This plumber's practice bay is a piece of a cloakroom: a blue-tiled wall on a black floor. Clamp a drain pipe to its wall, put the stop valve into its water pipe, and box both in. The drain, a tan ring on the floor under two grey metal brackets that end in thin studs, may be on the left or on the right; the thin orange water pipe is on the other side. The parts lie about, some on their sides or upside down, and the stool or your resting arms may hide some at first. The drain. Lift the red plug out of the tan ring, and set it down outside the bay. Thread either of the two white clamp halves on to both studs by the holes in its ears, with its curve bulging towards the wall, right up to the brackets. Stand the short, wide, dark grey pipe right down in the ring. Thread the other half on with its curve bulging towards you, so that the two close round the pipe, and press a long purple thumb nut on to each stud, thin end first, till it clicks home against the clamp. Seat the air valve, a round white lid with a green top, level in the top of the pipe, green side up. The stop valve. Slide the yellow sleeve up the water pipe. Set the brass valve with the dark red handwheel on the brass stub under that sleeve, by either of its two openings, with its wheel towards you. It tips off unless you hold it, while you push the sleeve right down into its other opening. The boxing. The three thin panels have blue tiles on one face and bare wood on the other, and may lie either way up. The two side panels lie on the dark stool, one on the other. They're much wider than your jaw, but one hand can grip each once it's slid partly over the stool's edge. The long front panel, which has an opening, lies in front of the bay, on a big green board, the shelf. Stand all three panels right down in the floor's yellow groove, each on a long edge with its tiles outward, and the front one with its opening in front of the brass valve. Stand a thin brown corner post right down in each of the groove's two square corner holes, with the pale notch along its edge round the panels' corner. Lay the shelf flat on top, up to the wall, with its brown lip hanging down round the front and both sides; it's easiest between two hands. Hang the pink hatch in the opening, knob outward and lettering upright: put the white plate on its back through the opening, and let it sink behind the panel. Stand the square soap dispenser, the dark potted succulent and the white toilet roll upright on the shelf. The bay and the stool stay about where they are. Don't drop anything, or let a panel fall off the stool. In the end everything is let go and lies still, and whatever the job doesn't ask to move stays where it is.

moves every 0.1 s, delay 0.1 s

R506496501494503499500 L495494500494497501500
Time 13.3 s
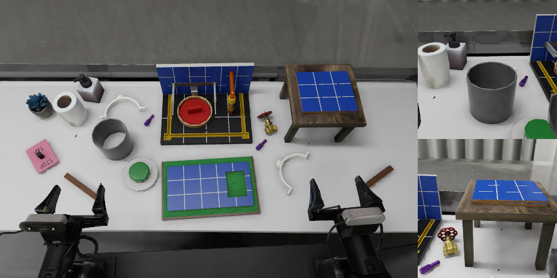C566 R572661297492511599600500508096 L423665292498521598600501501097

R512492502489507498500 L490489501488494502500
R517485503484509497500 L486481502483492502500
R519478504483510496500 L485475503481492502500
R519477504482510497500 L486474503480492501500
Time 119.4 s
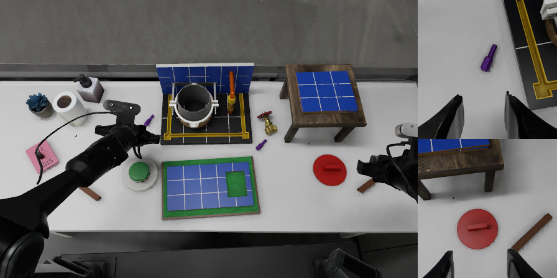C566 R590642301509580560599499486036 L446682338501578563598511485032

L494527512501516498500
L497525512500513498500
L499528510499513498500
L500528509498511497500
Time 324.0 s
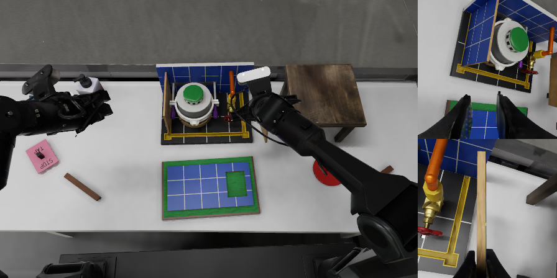C566 R532665349503579561596481519006 L442635325536578551584449519020

R496503517500507512495 L457515487503499515500
R495501513500505510495 L468514493501499511500
R495500511501504509495 L468515491500499512500
R495500511501504509495 L465517488499499513500
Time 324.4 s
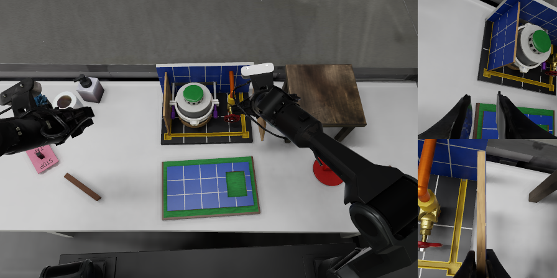C566 R533667352503581559598487512006 L433635319526579556590459516020

R495500512501505510495 L459518483500499516500
R495499512502504510495 L459519480499499517500
R494499512502503509495 L460520479498499517500
R494498511502503509495 L461520479498499517500
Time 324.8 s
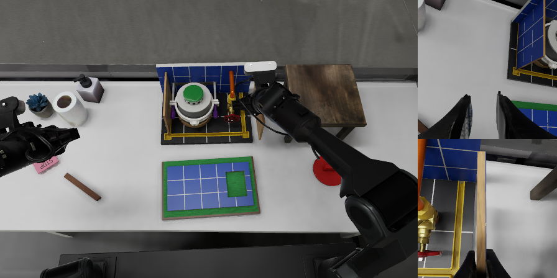C566 R534670355503582557599492507006 L422636310513579560595474514020

R492498511502502508495 L463521478497499517500
R491497510503501507495 L465521478496499516500
R490497510503501507495 L468521481494499514500
R491496508503500507495 L474520488494499511500
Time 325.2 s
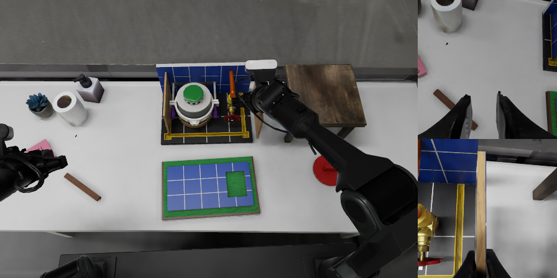C566 R533672357503583556600494504006 L414638300498579562599492514020

R490496509503500506495 L481518497494499506500
R488496509504499506495 L485516503494498502500
R486497510504499506495 L487514506495498500500
R486497510504499505495 L488514507495497500500
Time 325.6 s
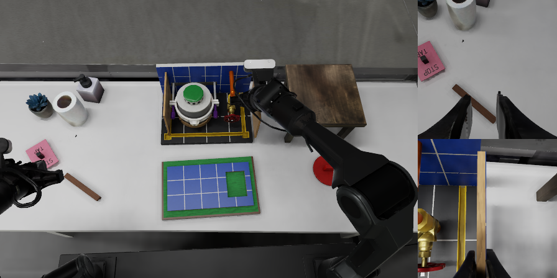C566 R533673358503583556600495503006 L411639296492578562599500512020

R486496511504499505495 L489514507495498499500
R486496511504498505495 L489513508495498499500
R486496510503498505495 L490511508495498499500
R485495509504498505495 L492508507497498500500
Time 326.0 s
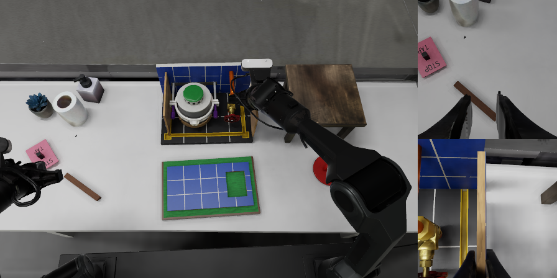C566 R531675361503583556600495502006 L410641296492580560599500513020

R486494507504498505495 L495504504
R486494507504498505495 L498502502
R486493508504498505495
R487492508504498505495
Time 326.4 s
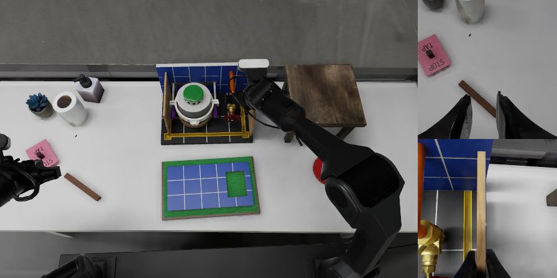C566 R530677362503583556600495502006 L408642297491581558599501515020

R488491506504498505495
R490489505504498505495
R490489504504498505495
R490488504504498505495
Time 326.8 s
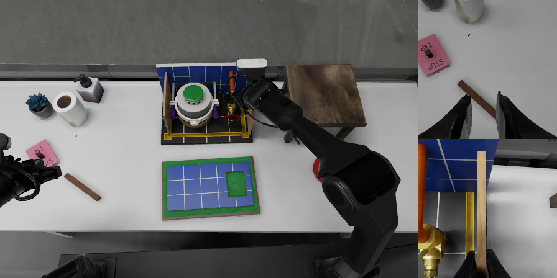C566 R529678363503583556600495502006 L408642297491581558599500515020

R491489504504499506495
R492490503503499505495
R494491501502499504495
R497493500
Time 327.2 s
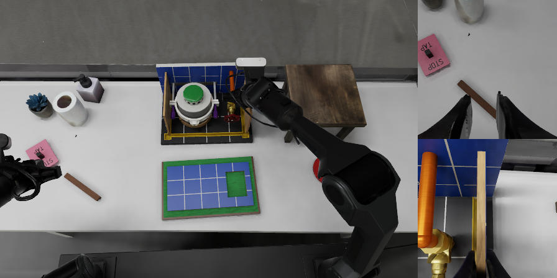C566 R527677364500582557600498503006 L408642297491581558599500515020

R498494500
R499496500
hold
hold
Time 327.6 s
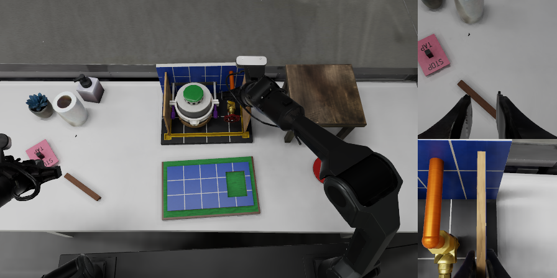C566 R527676364499581558600500503006 L408642297491581558599500515020

hold
hold
R500502501
R500504501
R500506501501501500495
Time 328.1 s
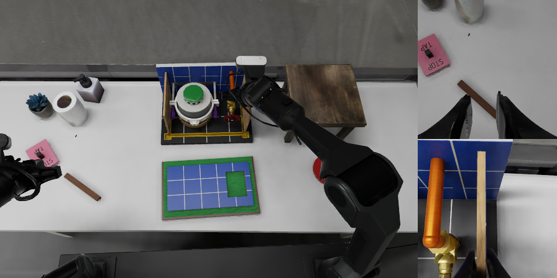C566 R527676364498581558600500503006 L408642297491581558599500515020

R500508501
R501508500
R501508499
R501511498
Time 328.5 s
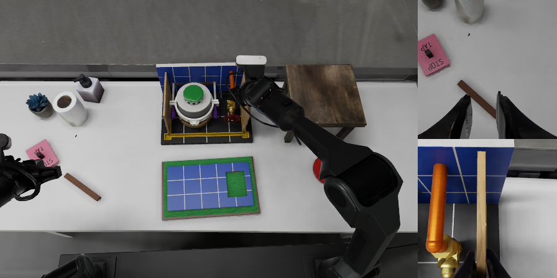C566 R526675365498580560600501503006 L408642297491581558599500515020

R501514498
R502516500
R503517501497500499495
R503516502496500499495
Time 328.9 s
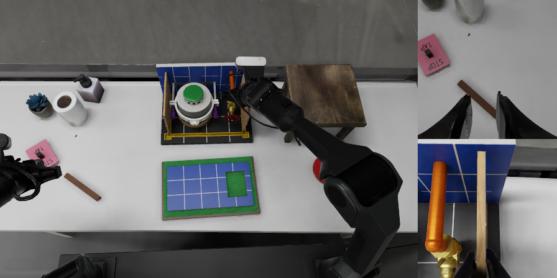C566 R526676364497580560600501503006 L408642297491581558599500515020

R502515503495500499495
R503512504495501499495
R504511504495501498495
R505511503495501498495
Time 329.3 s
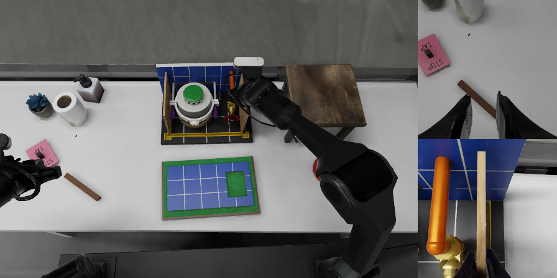C566 R525678365496582558600501504006 L408642297491581558599500515020

R506511504495501498495
R507511506495502498495
R507512507495502498495
R507513507496502499495
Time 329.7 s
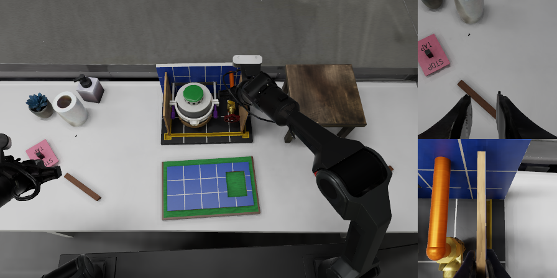C566 R525679366497584555600501504006 L408642297491581558599500515020

R507514506497501499495
R507513505
R507513505
R507513505
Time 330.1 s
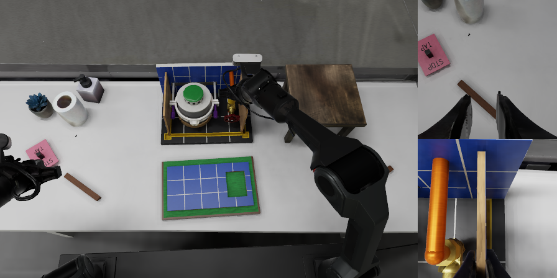C566 R525680367497585553600501504006 L408642297491581558599500515020

R506512505
R506512504
R506513504
R500500500500500500495
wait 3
R501497499
R500492497501500500495
R502492495503500499495
R503491493504501499495
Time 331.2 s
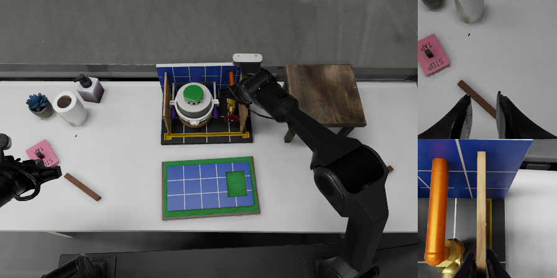C566 R525680367497585553600501504006 L408642297491581558599500515020

R504491491506501499495
R503492490506501500495
R501494492504501500495
R500495494
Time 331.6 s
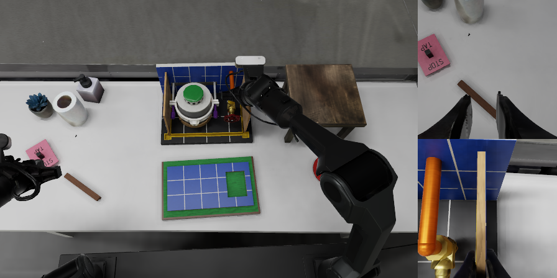C566 R527678365499582558600499504006 L408642297491581558599500515020

R499496496
R499497496
R499497496
R499498496
R500498497
